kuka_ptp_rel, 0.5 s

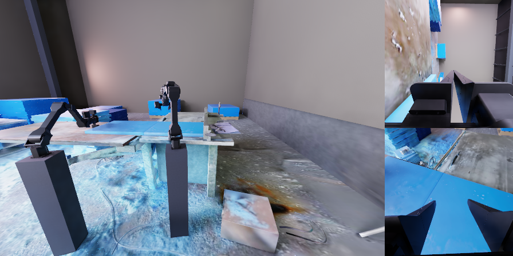R joints 11 91 77 -31 0 -1, 439 -313 199, 70 15 -70, 20 -98 0, 65. L joints -2 142 84 60 -2 -89, 648 389 97, 100 2 3, -3 -1 100, 0. Camera -842 -387 378, 95 -14 -28, -15 -99 0

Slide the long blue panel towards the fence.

R: GRIP(64.6)
L: PTP_REL {A1 -0.25, A2 0.08, A3 0.03, A4 -0.05, A5 -0.44, A6 0.25}
